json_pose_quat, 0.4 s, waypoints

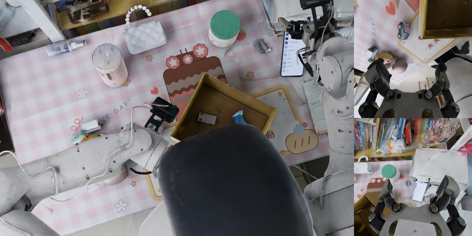R 456 -424 255, 82 -6 -57, -8 -100 -1, 120. L 269 61 145, 8 -8 -99, -76 -65 -1, 119. Camera 135 40 1337, 15 -6 -99, -34 -94 0
{"right": {"position": [0.456, -0.424, 0.255], "rotation": [0.014, 0.884, -0.039, 0.466], "gripper": 0.120}, "left": {"position": [0.269, 0.061, 0.145], "rotation": [0.020, 0.906, -0.420, 0.054], "gripper": 0.119}}

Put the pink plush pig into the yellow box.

{"right": {"rotation": [0.014, 0.884, -0.040, 0.466]}, "left": {"position": [0.247, 0.159, 0.125], "rotation": [0.004, 0.986, -0.154, 0.059], "gripper": 0.120}}
